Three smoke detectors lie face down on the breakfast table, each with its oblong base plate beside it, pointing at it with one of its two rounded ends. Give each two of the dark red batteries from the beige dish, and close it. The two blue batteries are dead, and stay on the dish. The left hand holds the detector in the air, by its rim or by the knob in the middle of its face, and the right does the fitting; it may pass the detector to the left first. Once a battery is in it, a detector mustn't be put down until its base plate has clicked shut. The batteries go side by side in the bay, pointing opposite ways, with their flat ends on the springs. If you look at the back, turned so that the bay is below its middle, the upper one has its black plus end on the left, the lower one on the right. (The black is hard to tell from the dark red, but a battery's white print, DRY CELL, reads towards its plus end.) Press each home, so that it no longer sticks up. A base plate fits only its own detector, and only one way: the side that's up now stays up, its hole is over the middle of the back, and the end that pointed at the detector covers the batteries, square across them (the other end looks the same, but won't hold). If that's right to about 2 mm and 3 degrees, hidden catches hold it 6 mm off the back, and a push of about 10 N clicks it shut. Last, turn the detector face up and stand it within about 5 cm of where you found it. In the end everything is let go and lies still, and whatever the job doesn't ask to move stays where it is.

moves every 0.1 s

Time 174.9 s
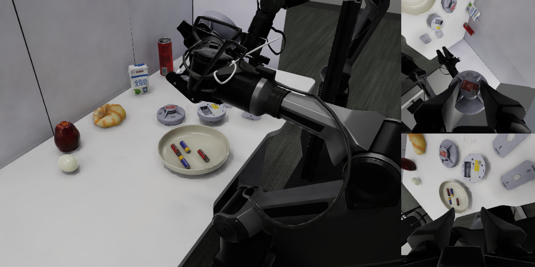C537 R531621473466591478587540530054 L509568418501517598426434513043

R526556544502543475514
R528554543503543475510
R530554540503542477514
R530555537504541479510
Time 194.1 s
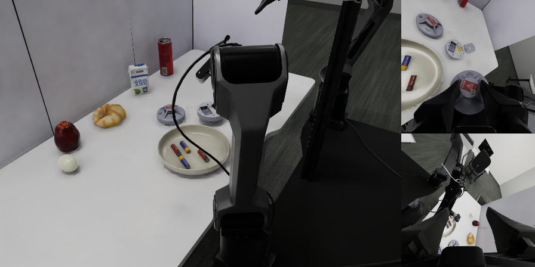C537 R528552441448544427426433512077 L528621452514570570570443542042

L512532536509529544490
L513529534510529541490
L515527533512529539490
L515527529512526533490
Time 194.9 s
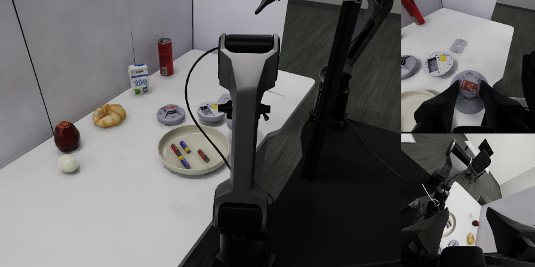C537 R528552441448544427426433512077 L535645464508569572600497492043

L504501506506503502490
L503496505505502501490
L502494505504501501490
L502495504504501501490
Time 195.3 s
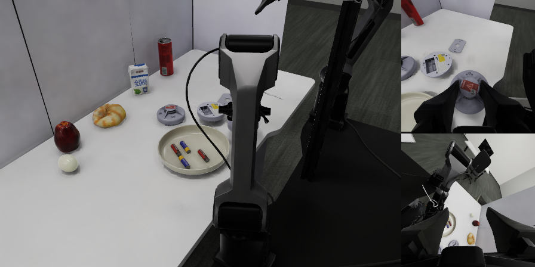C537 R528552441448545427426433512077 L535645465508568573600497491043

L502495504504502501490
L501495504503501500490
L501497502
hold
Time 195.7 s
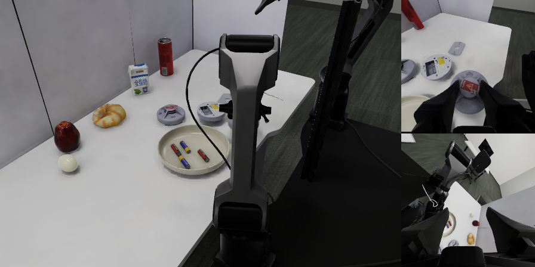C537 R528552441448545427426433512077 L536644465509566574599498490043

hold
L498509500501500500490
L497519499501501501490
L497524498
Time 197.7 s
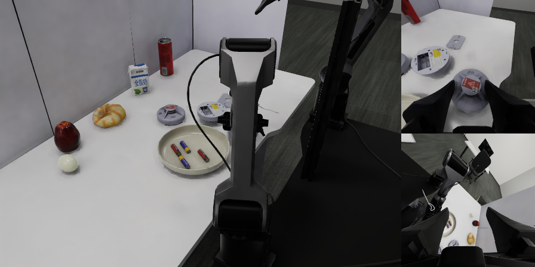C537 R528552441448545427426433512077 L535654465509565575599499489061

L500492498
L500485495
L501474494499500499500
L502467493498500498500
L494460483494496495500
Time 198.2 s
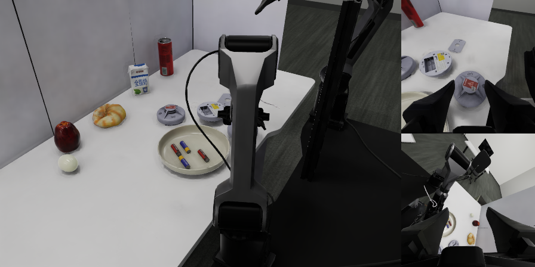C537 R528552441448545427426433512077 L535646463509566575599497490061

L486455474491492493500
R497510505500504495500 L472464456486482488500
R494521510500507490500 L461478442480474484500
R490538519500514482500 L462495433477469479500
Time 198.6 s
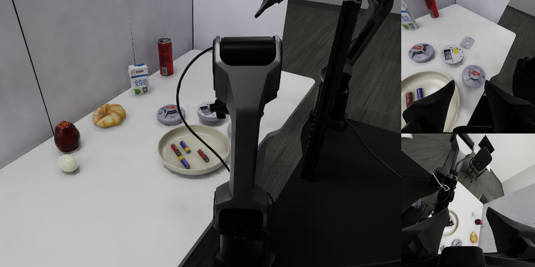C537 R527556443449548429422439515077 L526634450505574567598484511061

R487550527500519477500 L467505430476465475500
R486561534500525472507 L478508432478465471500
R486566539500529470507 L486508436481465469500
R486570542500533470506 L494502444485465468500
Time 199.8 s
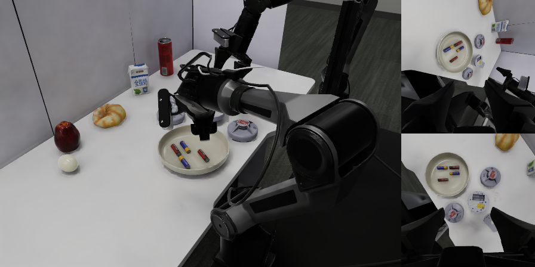C537 R521623478465592482460503592097 L504608413501569573484428568061

R501568532506524488500 L480436486523467476500
R497560523505517492500 L487444488523471474500
R494553517504511494500 L492449491524475474500
R491540510503506497500 L496457496523481477500
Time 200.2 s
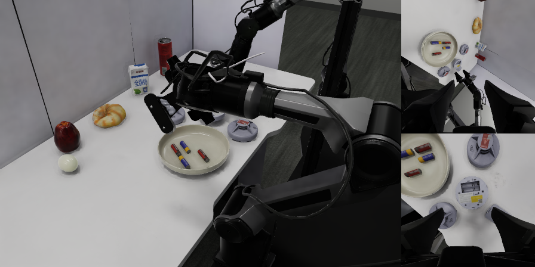C537 R521643484473596491479503598099 L496591409486550585444425535061

R489531506503503499500 L498462500522486480500
R491519504 L499472505518493485500
R494510502 L500481508514498488500
R497505501 L502489507509501493500
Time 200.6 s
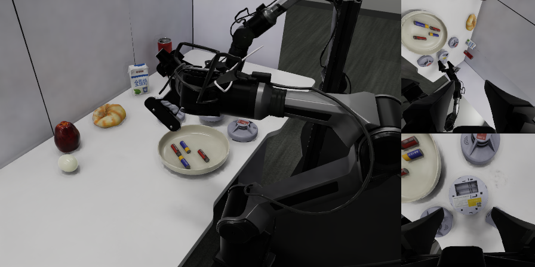C537 R519648486474596493482502598099 L494583409481536591430430513061

R498504501 L503494505505502496500
R498504501 L504497503503502498500
R498504501 L504498502502502498500
R498503500 L504498502502502499500
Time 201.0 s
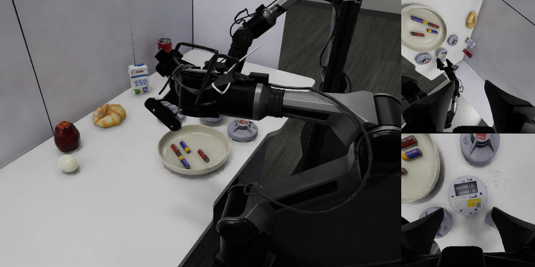C537 R519649486473596494481501598099 L494583410482535592429431512061

R499502500 L504497502502502499500
L504498502
L503499501
L502499501
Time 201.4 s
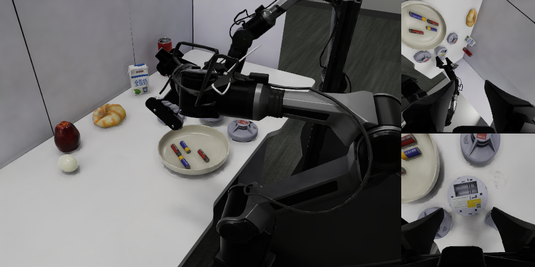C537 R519649486473596495481500598099 L495582410483533593428432511061

hold
hold
hold
R501509500
R502517501
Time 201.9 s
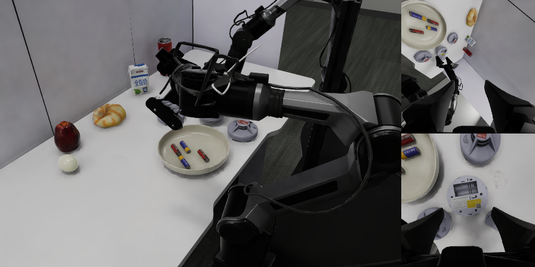C537 R519650486473596495481500598099 L495582410483533593428432512061

R500521501
R498521500
R492514499
R488509498
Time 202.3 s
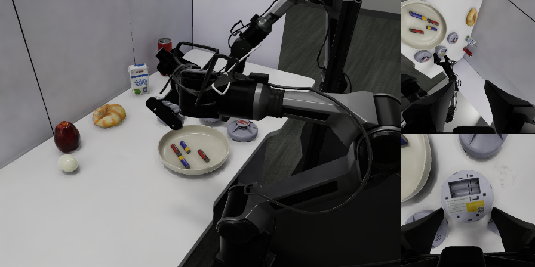C537 R519657486475597495481500598099 L495582410483533593428432512061

R484503497
R480498496
R481495497
R484495497
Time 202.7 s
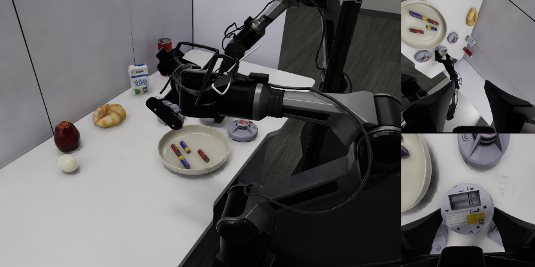C537 R513658485473596495481500598099 L495582410484533593428432512061

R491497498
R497498499
hold
hold
hold
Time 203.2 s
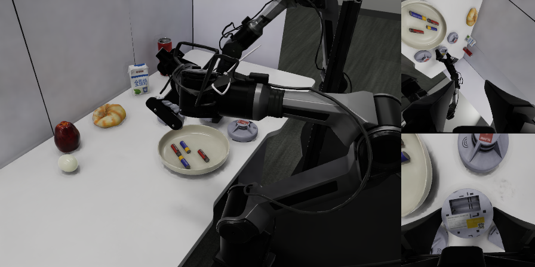C537 R511657485473596495481500598099 L495582410484533593428432512061

hold
hold
hold
hold
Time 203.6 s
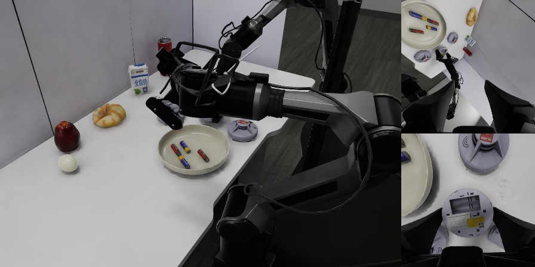C537 R511657484474596495481500598099 L495582411483533593428432512061

hold
R499499500500500501479 L501498495499499501500
R499499500500500501479 L502495491499497501500
R499500500500500501483 L501498496499499500500
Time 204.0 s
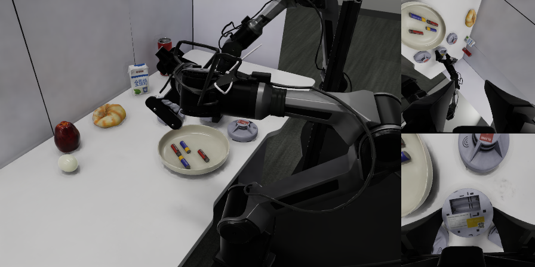C537 R511657484474596495481500598096 L495581409482533593429431511061

R499500500500500501483 L501503504500502499500
R500495500500500501483 L501505505
R500490500 L499504503
R498478498498502500490 L497503501
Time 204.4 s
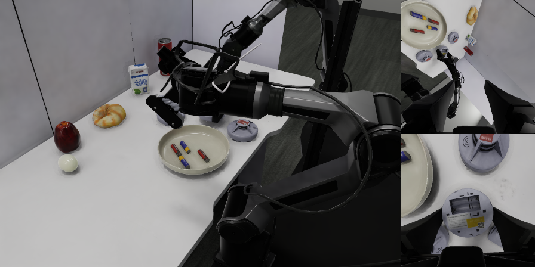C537 R511657484474596494481501598096 L496582410485534593429431514061

R497467496497503501490 L497502500
R493453482490513501490 L498502500
R491446469482521501490 L498502500
R488446453473530500490 L498502500
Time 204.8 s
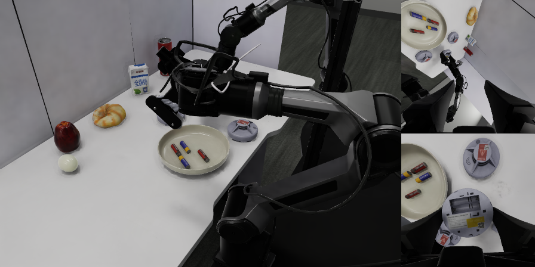C537 R509644479473596487496512599096 L495582411484534593429431513061

R487450443467535499490
R486453438464537496490
R484453437463537495490
R484446437462536494490
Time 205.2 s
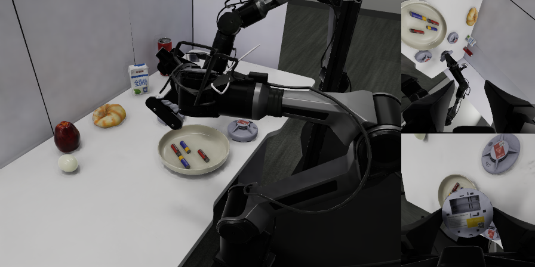C537 R505630460468588465537545581096 L495582411484534593428431513061

R484439437461535494490
R484431439460533493490
R485425442459532492490
R487424447459529490490
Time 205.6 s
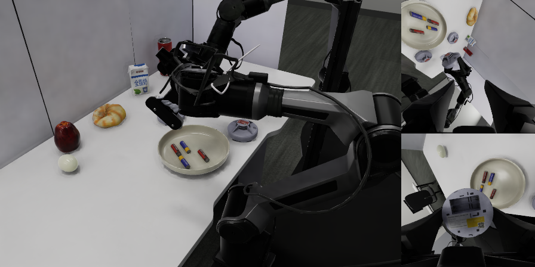C537 R499611440459573446567565537096 L495582411484534593428431513061

R489423451459526490490
R491431460463521490490
R493437467466517491490
R494448476473513493490
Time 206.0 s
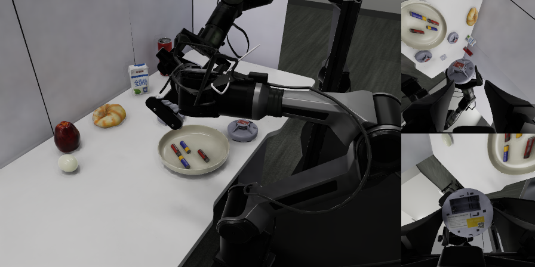C537 R496593427453556432580560495096 L495582411484534593428431513061

R496457483479510495490
R497469490487506499490
R498478495493503501490
R499484498496502502490
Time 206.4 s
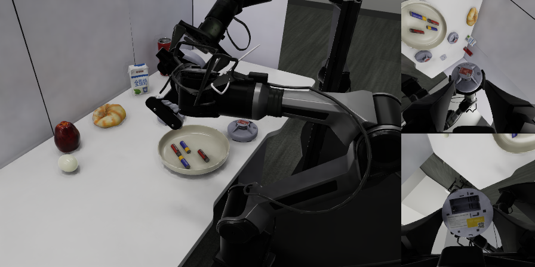C537 R495587424451550428582554482096 L495582411484534593428431513061

R499486499497501503490
R500487499498501503490
R500487499498501503490
R500489499498501503490
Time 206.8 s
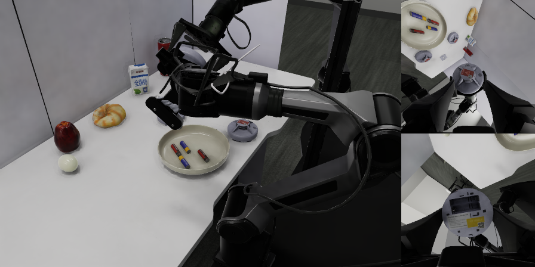C537 R495585424451549428581555481096 L495582411484534593428431513061

R500491500
R500495500
hold
hold
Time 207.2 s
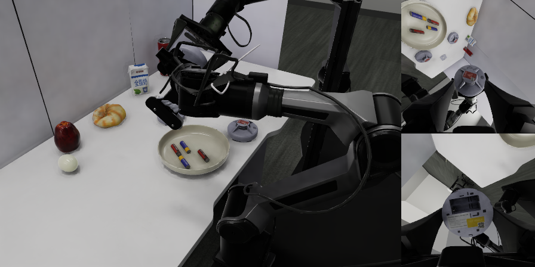C537 R495584424449547428581556480096 L495582411484534593428431513061

hold
L498503509
L495505518499500499500
L493507522
L492507521
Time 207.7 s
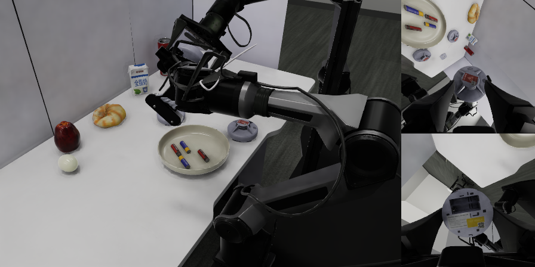C537 R495584424449547428580556480096 L494584416486534593427433514061

L494506516
L495504512
L497502506
L498501503
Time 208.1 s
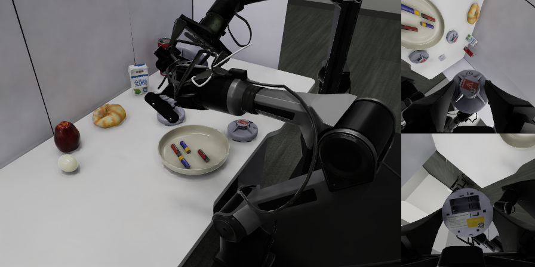C537 R495584424449547428580556480096 L493585420485535593427433513061

L499499501
L500499499
hold
L500498499
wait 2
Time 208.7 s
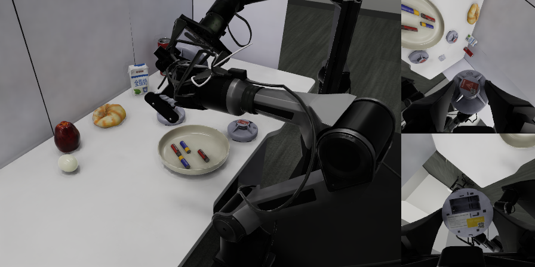C537 R495583424449547428580556480096 L493585420485535593427433513061

L500499499500500501460
L500499499500500501460
L500499499500500501474
L500500500500500500477
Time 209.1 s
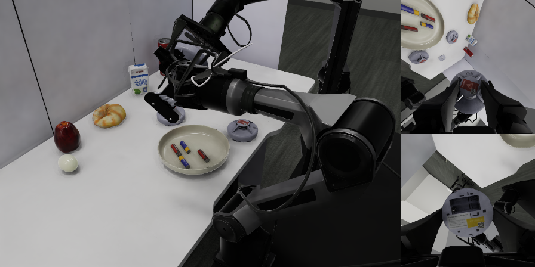C537 R495583424449547428580556480096 L493586420485535593427433513044

L500500500500500500477
L500500500500500500477
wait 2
R500501500500500500514
R500501500500500500505
R500501500
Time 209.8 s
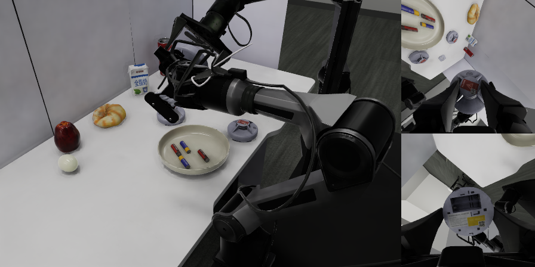C537 R495583424449546427580557480099 L493586420485535593427433513044

R499502500
R499503500
R499503500
R502501503
R504499506
R510494513
R515490519
R520490525503499498500
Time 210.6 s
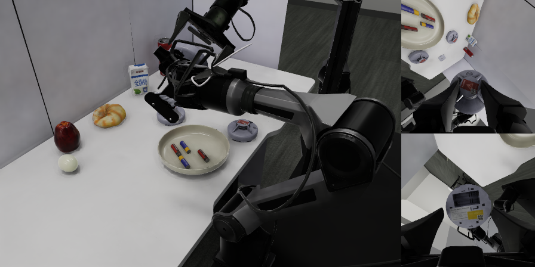C537 R498580427448546427579557480099 L493585420485535593427433513044

R522492528505498497500
R528516530516496492490
R534538530526494487490
R531564527536493483484 L506491500503502500490
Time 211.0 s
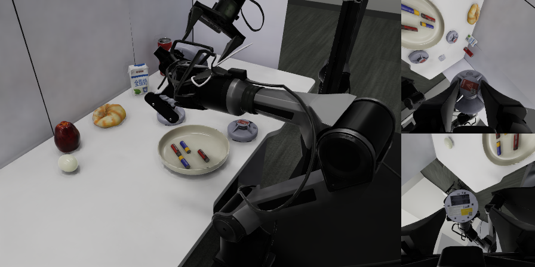C537 R505583437454561435583555493087 L493586420485535593427433513044

R526580524541493482488 L512481500506503500490
R522589516542491483484 L521468499509506500490
R519595511542490484489 L530455498513508500490
R519597506542487486484 L532452497515509499490
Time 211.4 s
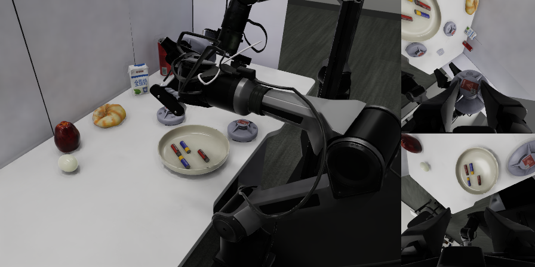C537 R513609441471589466589538524066 L498578420490527596428431512044

R518594502541484490488 L532455496514509499490
R518589496540479494483 L527463496512507499490
R518586491540475497488 L522468496510505499490
R507567485537478498484 L513478497507503499490
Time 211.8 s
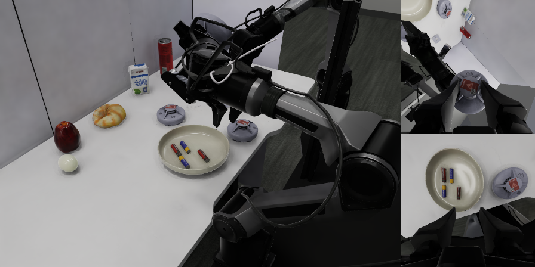C537 R519637437481598502580515558044 L506568419497517598429430510044

R497549480534482500489 L508485498504502499490
R483529483522498500484 L505489499503501499490
R475516488512511499488 L504491499503501500490
R473511498504520498494 L503492499
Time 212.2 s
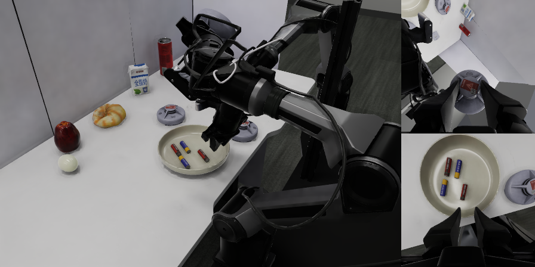C537 R513646428478596520577504564026 L507567419498515599429431509044

R475510505500523496500 L503492499
R486518509500518496500 L503493499
R495525510501512495500 L502495500
R502522508502506496500 L501497500
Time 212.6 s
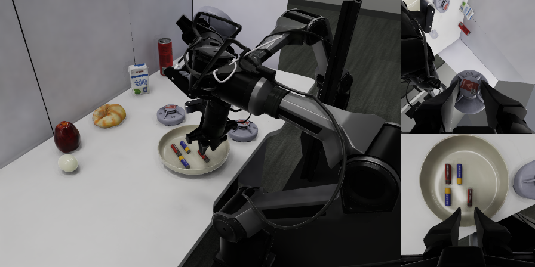C537 R507651428484596521587503550025 L507565419498514599429430508044

R502514506502503497500
R501508505502502499500
R501506506502502499500
R501506506
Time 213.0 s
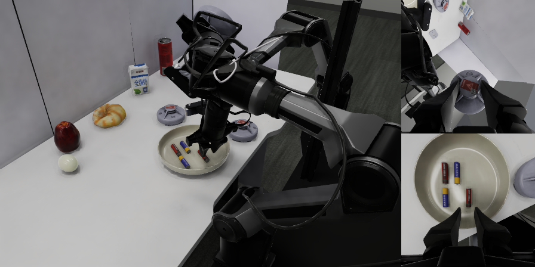C537 R508652428485597522587502549025 L507565419498514599429430508044

R501506506
R501506506
R501504505
R501502504
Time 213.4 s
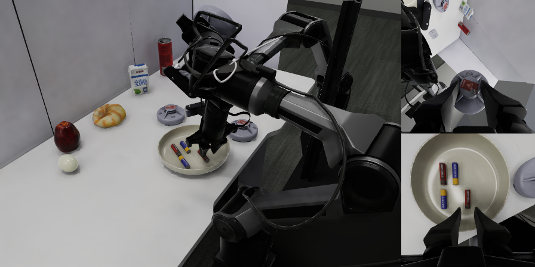C537 R508653429486596523588501548025 L507565419498514599429430508044

R501501502
hold
hold
hold
R499508500
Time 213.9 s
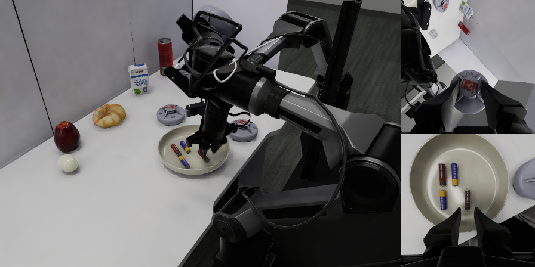C537 R508653430486596523588501548025 L507565419498514599429430508044

R498515500
R498517500
R498515500
R499510500
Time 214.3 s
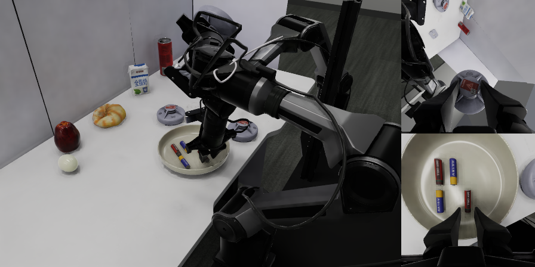C537 R507659430486596523588501548025 L507565419498514599429430508044

R500506501
R500503501
hold
hold
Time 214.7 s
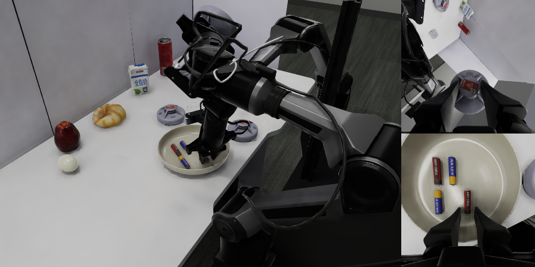C537 R507660430486596523588501548025 L507565419498514599429430508044

hold
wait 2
R500500500500500499475
R500500500500500499475
R500500499500500500488
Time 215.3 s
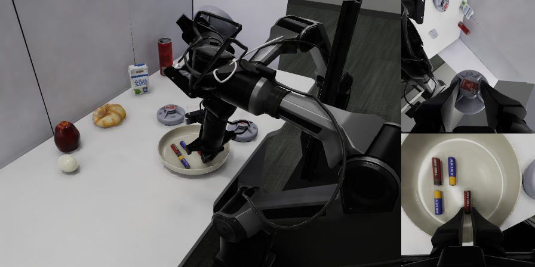C537 R507660430486596523588501548013 L507565419498514599429430508044

R500500499500500500488
R500500499500500500488
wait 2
R500495500
R500491500
R501479502499500498490
R501467504498500496490
R504464514487497488490
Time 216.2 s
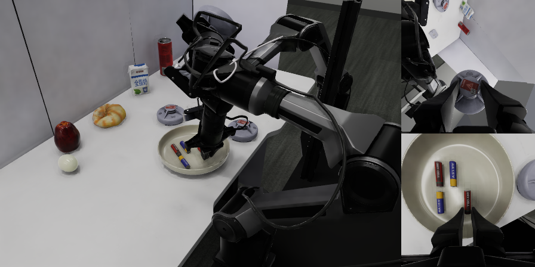C537 R507655431490597522588498548013 L507565419498514599429430508044

R507464522476494481490
R506462524466486484490
R504457521459480491490
R506438513463472506490
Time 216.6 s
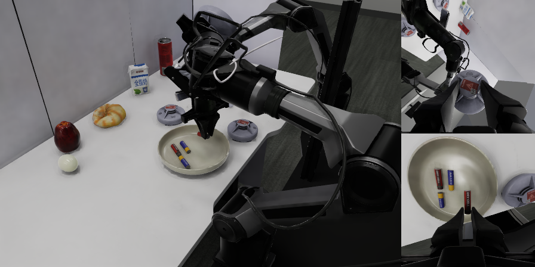C537 R507644440506599486581504559013 L507565419498514599429430508044

R509422506468467518490
R515411500477465527490
R519408497482465532490
R523409496487468535490
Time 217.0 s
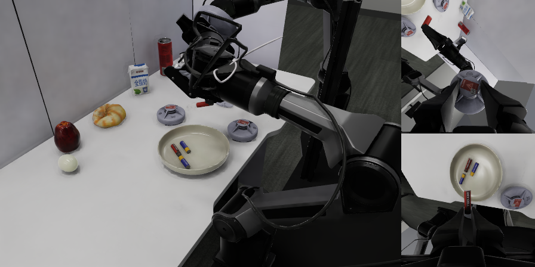C537 R511616441489591459548541578013 L507565419498514599429430508044

R524411497489470537490
R524411497490473539490
R524411496490474540490
R523413493491476542490
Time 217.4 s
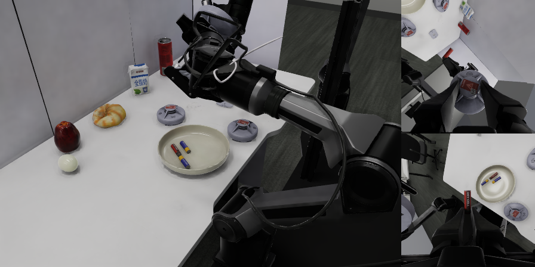C537 R517587441469575442501561579013 L507565419498514599429430508044

R522415490492478543490
R516428483493482539490
R508439478494486536490
R498462476495492526490
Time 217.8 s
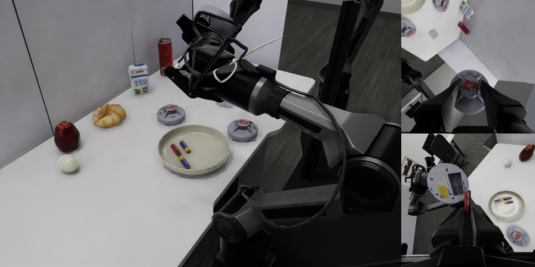C537 R521567437456555429462560571013 L507565419498514599429430508044

R492480474497496517490
R495490482498498510490
R497495490498500505490
R498497496499500503490
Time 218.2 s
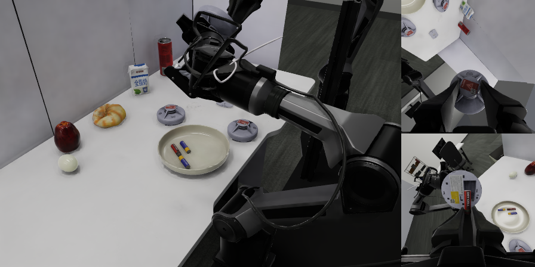C537 R520564432452549427454556569013 L507565419498514599429430508044

R499497497
R499497498
R499496498
R500497498
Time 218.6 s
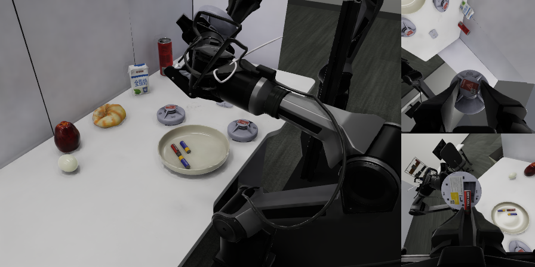C537 R520563431452549427453556568013 L507565419498514599429430508044

R500498498
R501498499
hold
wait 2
R497501496501497498490
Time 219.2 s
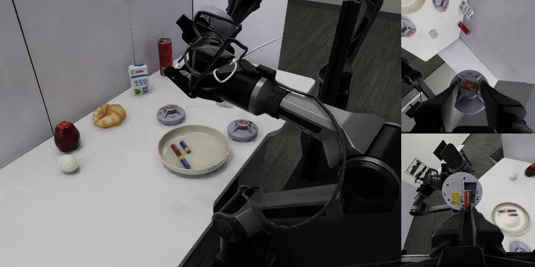C537 R519563431451548427453556568013 L507565419498514599429430508044

R492504492502494496490
R490506489502495496490
R490510488502497496490
R491505491501498497490
